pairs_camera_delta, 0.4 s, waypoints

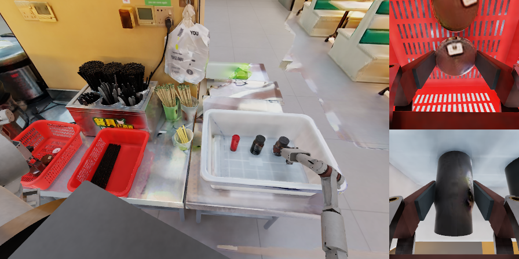R 440 94 949, 4 -11 99, -100 -4 4, 51. L -750 189 880, -1 69 73, 98 15 -13, 57. Base. Head 26 47. Camera 804, 1 -69 -73

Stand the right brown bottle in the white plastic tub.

R: position x=+0 y=+1 z=+0 rotation rx=-0.1 ry=+0.0 rz=-0.1 grip=+26 | L: grip=+11 | base forward=+0 left=+0 turn_left=+0.0
